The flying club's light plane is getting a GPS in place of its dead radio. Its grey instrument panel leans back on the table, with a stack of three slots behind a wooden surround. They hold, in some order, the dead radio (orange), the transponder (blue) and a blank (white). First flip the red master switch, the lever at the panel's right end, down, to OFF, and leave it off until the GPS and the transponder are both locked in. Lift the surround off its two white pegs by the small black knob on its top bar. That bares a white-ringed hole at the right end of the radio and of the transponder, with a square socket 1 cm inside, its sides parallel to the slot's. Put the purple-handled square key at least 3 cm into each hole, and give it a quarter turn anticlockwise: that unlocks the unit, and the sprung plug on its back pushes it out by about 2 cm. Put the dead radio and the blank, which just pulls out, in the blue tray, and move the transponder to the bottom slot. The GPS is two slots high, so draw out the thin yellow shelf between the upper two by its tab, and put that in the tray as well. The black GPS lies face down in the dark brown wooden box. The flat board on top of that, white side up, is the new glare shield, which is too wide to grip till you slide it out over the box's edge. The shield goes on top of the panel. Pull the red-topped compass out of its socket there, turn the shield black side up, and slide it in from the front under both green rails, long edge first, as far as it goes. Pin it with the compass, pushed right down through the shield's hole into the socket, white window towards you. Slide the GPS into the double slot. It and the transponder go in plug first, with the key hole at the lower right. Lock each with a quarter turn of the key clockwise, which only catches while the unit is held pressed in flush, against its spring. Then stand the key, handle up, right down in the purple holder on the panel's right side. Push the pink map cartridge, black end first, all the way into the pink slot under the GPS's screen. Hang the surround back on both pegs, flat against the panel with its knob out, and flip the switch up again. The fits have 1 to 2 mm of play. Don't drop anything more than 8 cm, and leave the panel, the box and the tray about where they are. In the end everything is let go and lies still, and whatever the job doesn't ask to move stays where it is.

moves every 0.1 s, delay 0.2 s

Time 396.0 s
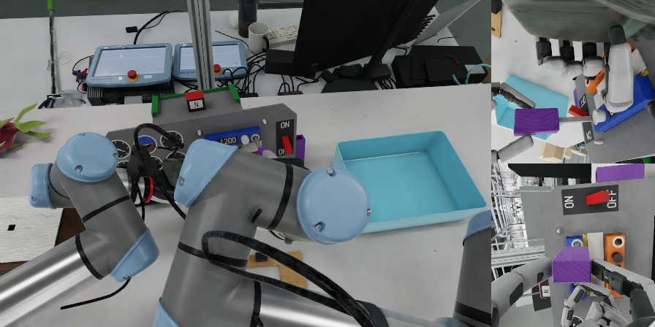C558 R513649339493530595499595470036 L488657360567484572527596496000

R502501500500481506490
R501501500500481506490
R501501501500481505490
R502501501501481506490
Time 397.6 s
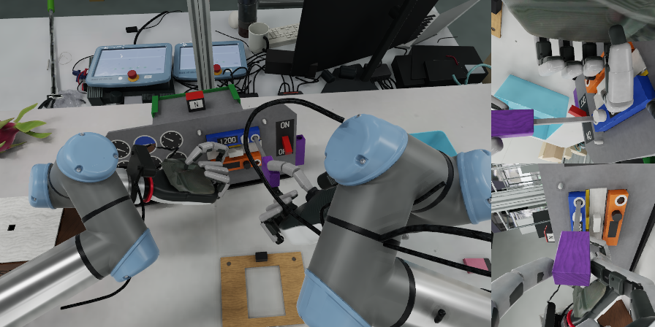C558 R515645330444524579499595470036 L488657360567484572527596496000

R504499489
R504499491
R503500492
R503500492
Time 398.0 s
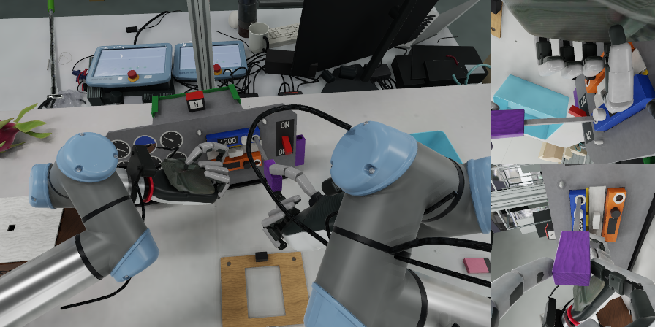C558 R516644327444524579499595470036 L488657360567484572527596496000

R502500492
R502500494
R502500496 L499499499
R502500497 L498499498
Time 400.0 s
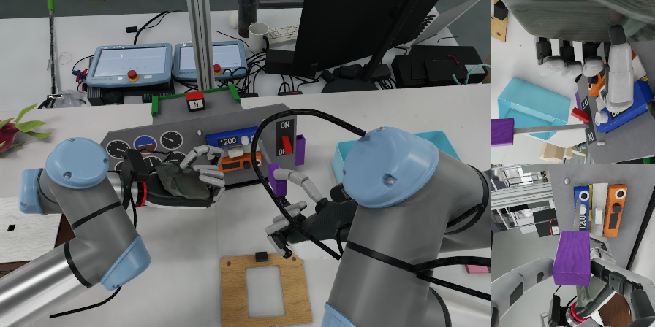C558 R518640322445525579499595470036 L485657357567484572527596496000

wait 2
R500501501500501500490
R502499505498504501490
R505497511496508502490
R509494518494513503490
R512492522493517503490
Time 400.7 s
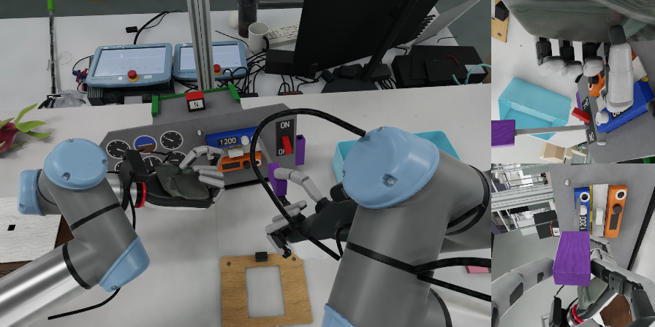C558 R518639323446525581498595469036 L485656356567484572527596496000

R515490525492521504490
R517488526490523505490
R519486526489526506490
R520484524488528506490
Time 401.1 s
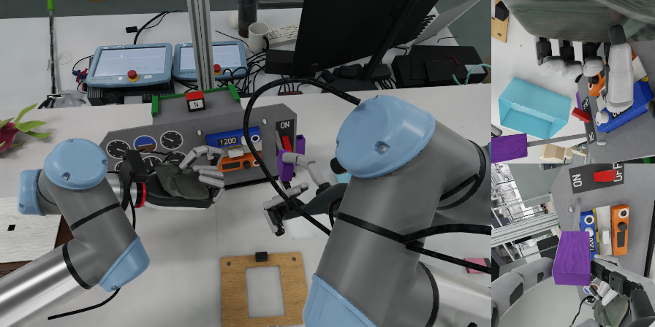C558 R522636330463531588486591462036 L485656356567484572527596496000

R520483521487529507490
R520481518487529507490
R519480515487530508490
R518480511487530508490
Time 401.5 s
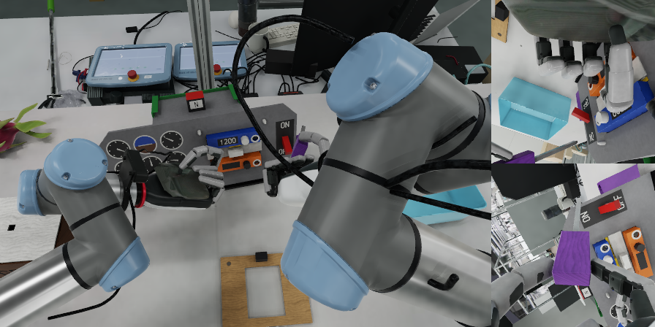C558 R529630339491543590465583457036 L485656356567484572527596496000

R516480507488529508490
R514479503488527508490
R510480500489525507490
R508481499490522507490
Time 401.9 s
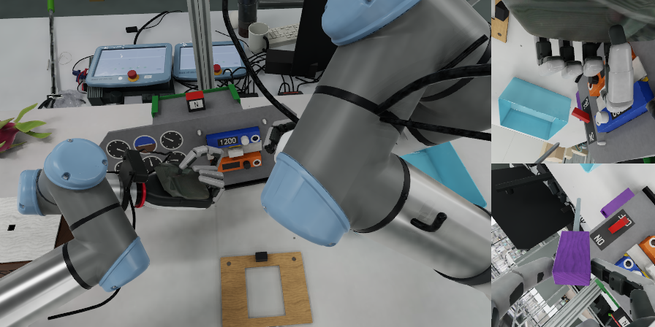C558 R535623342518557580442572462036 L485656356567484572527596496000

R506483498492519506490
R505485498493516505490
R503489498495512504490
R502493499497507502490
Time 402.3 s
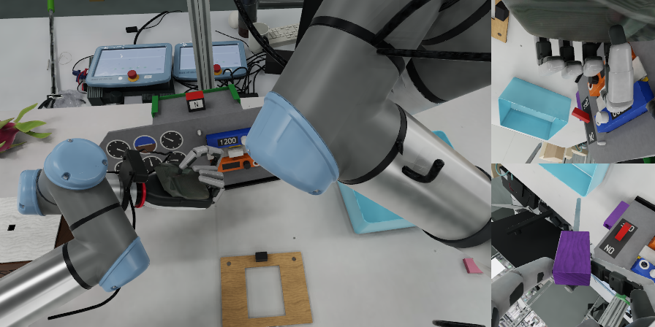C558 R537617342531567567428563470036 L485656356567484572527596496000

R501497499499503501490
R501498500
hold
hold
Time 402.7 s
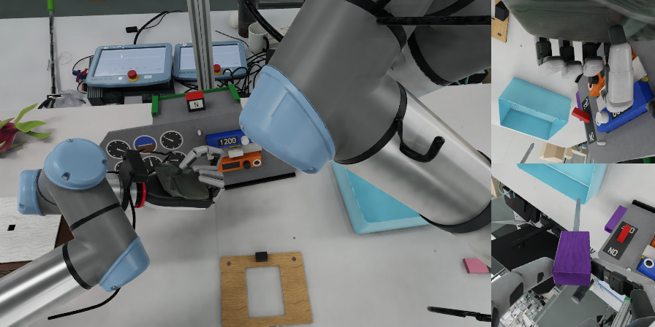C558 R538615341536572560423559475036 L485656356567484572527596496000

hold
R500501504499502501490
R497503512498505502490
R493507523496511504490
R489511534495516505490
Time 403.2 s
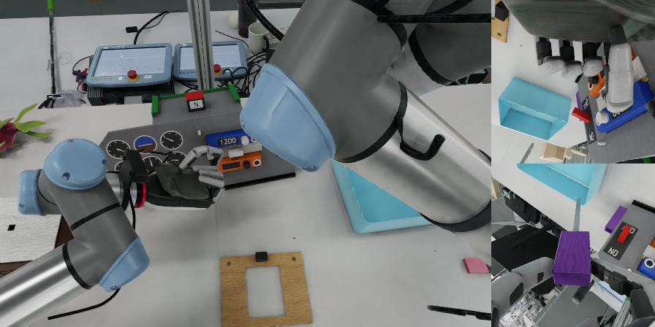C558 R538615342536572559423558476036 L485656356567484572527596496000

R488514544493520507490
R488516551492523509490
R490516555490526511490
R492516556490528512490
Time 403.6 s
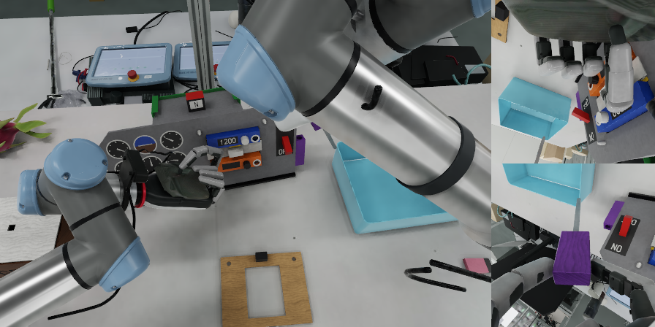C558 R534619354542579546415552488036 L485656356567484572527596496000

R495514556490528512490
R498513553490527512490
R501510549491525511490
R502507543492522511490
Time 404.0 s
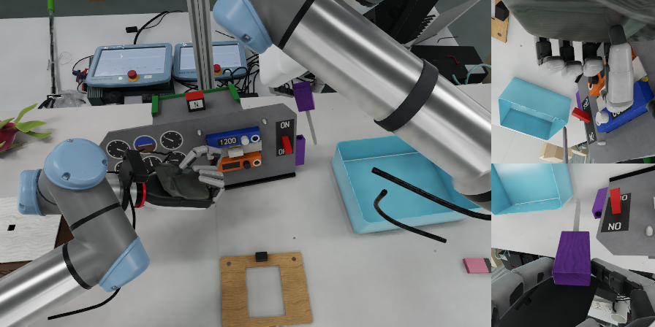C558 R531625374541589520409539513036 L485656356567484572527596496000

R503505535493518509490
R504503526495514508490
R503502516497509505490
R501500508499504502490
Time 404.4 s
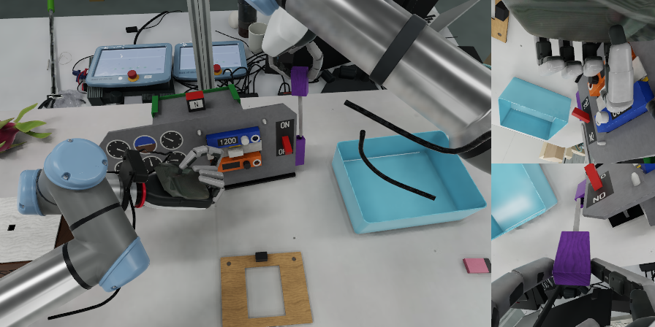C558 R532628389532595501411530534036 L485656356567484572527596496000

R501501503
hold
hold
hold
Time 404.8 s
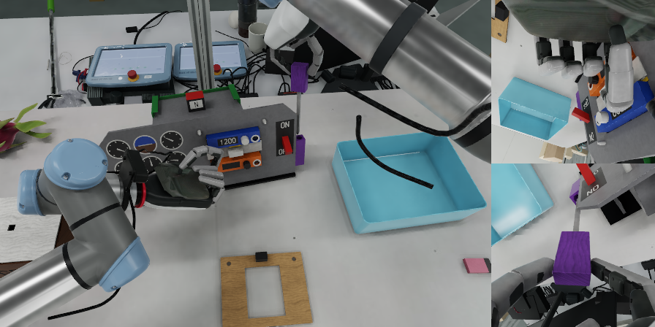C558 R533628391529596498412528538036 L485656356567484572527596496000

R503502500501501499490
R505505500
R505508498
R503513496
R501513495
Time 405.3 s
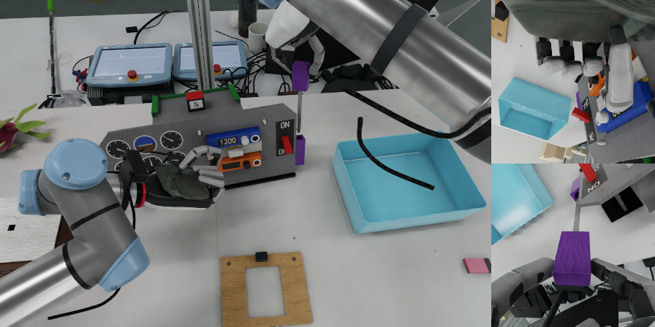C558 R534628392530595498413528539036 L485656356567484572527596496000

R501513495
R500515494
R501517494
R501518493
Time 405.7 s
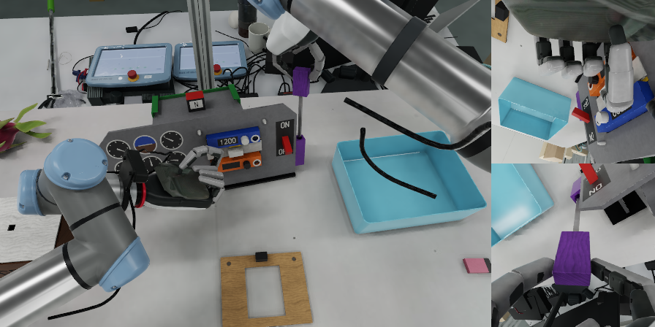C558 R534632391530595499412528539036 L485656356567484572527596496000

R501517494
R501517494
R501516494
R501515494
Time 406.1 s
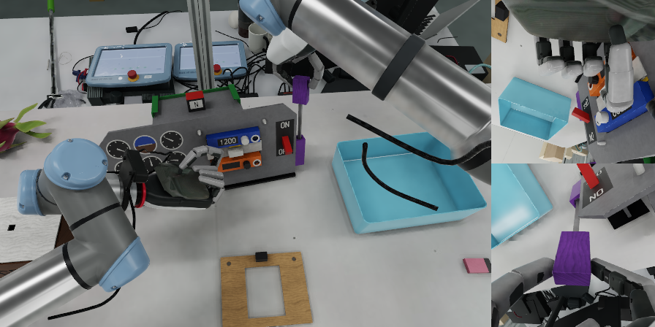C558 R535637389530595498413528539036 L485656356567484572527596496000

R501513495
R501512495
R501511496
R501511496
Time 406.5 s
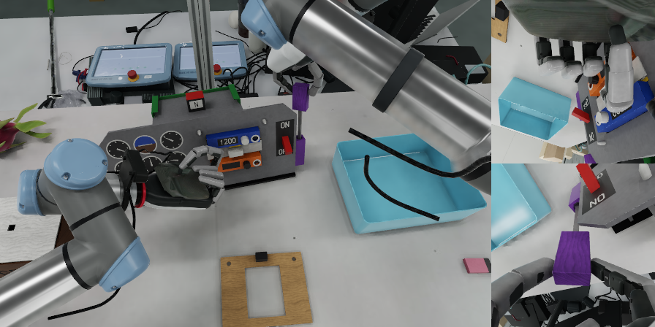C558 R535641388530595498413528539036 L485656356567484572527596496000

R500510496
R500510496
R500509496
R501508497
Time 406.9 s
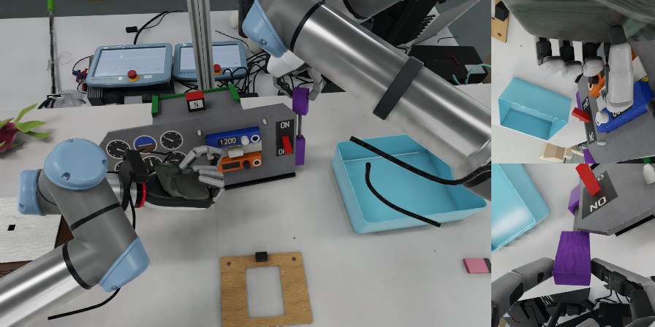C558 R535643387530595498412528539036 L485656356567484572527596496000

R500507497
R500507497
R500507497
R501506497
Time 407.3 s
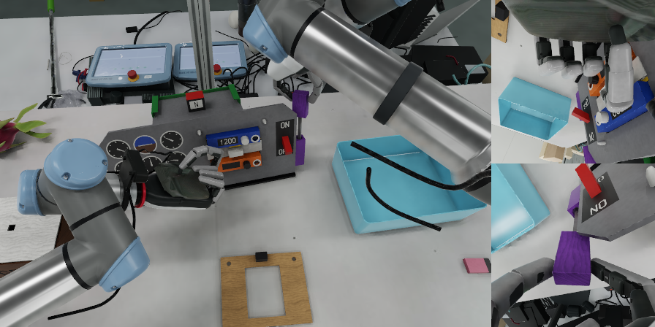C558 R535645386530595498413528539036 L485656356567484572527596496000

R501506497
R500506497
R500506497
R500506498
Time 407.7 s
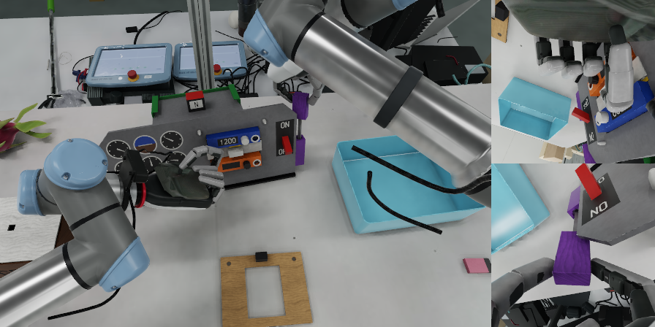C558 R535646386530595498412528539036 L485656356567484572527596496000

R500506498
R500506498
R501506497
R501506497
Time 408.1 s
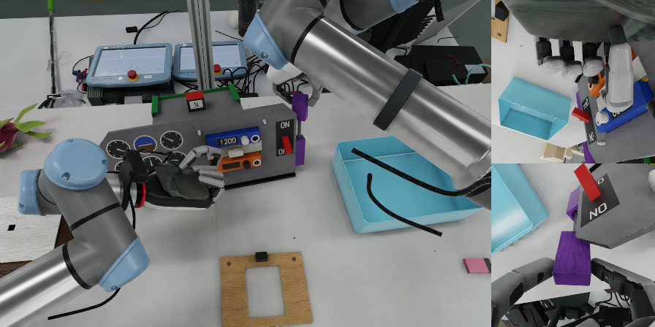C558 R535647385530595499412528539036 L485656356567484572527596496000

R500506497
R500506497
R501505497
R500504498
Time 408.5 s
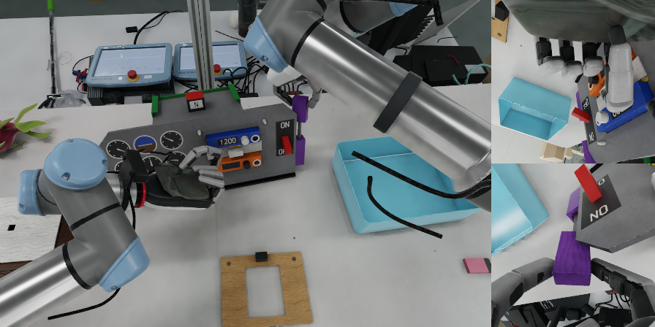C558 R535648385530595498413528539036 L485656356567484572527596496000

R500504498
R500503498
R500503499
R500502499
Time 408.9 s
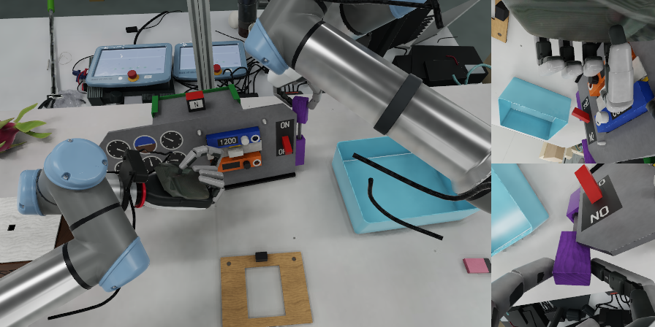C558 R535649385530595498412528539036 L485656356567484572527596496000

R501502499
hold
hold
hold
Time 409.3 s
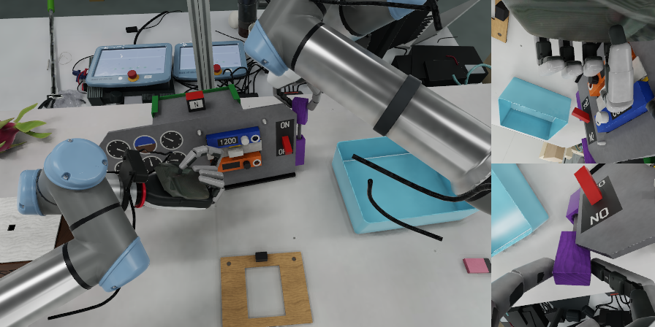C558 R535649384530595498413529539036 L485656356567484572527596496000

hold
R500500500500501500521
R500500500500500500521
R500500500500500500521
R499500500500500500506
R500499501500500500505
R500499501500500500505
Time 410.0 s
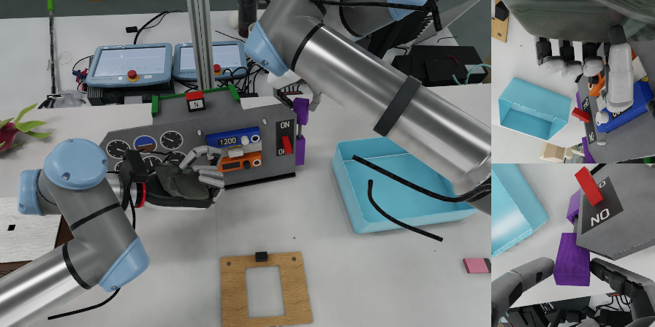C558 R536650384530595498413529539038 L485656356567484572527596496000

R499500500500500500505
R499499501500500500505
R499499501500500500505
R499499500500500500505
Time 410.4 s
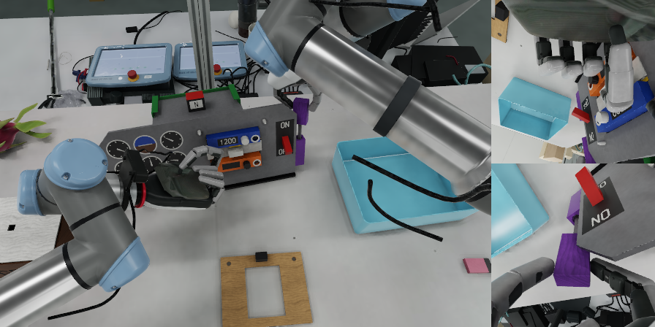C558 R536650384530595498413529539038 L485656356567484572527596496000

R500499501501500500505
R500499501501500500505
R501501499500500500505 L492500498497500500500
R502502499499500499505 L471500491488498500500
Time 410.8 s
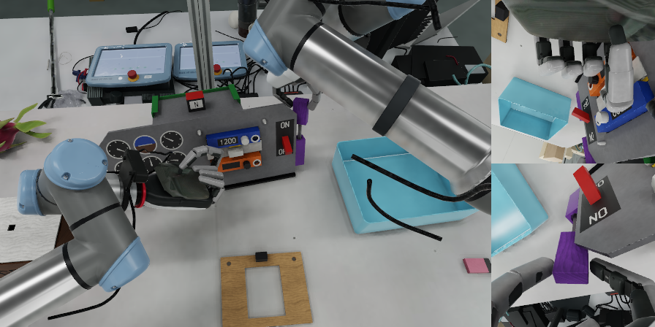C558 R535649385530595499413528540038 L485656356567484572527596496000

R502502499499500499505 L445498482478496499500
R501501500500500500505 L427497472472493500500
R498498500501500501505 L428497468473493500500
R499499500500500500505 L448497474480495501500
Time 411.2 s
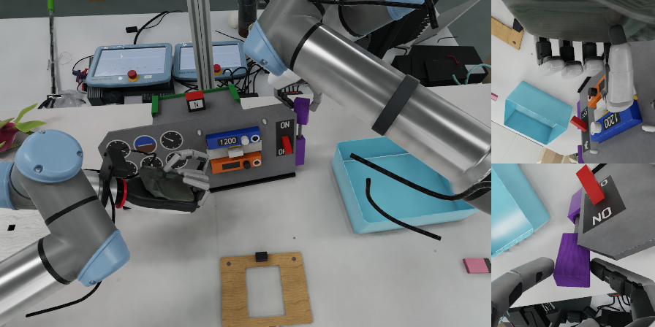C558 R536650384531595498413529539039 L473656352565497576528594480000

R501501500500500499505 L474497487490498500500
R500501499500500500505 L492498497
R498499500500500501505 L498499501
R500501499499500500505 L499499502
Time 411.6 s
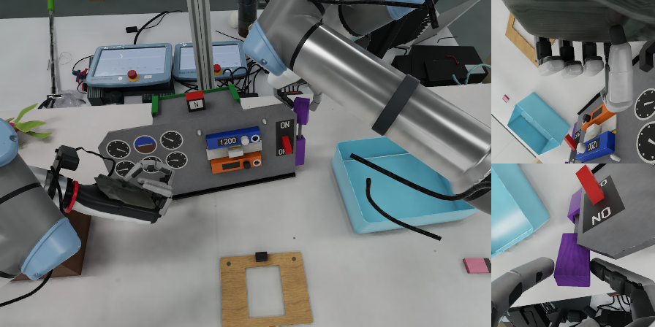C558 R536650384531595498413529539039 L457656343561514578529588462000

R501501500500500500505 L499498502
R500498502501500500505 L499499502
R500499501501500500505
R501501500499500500505
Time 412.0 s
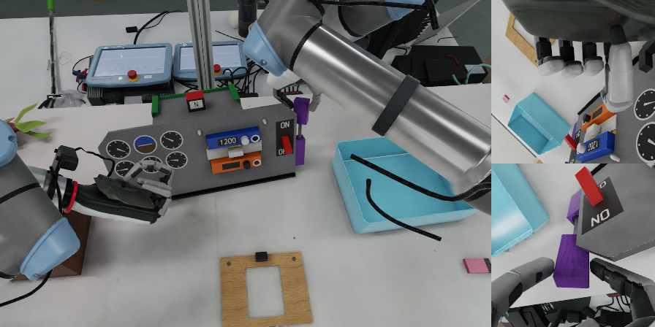C558 R535649384531595498413529539039 L457656343561514578529588462000

R499499500500500500505
R498499500500500500505
R500498501500500500505
R499500500500500500505
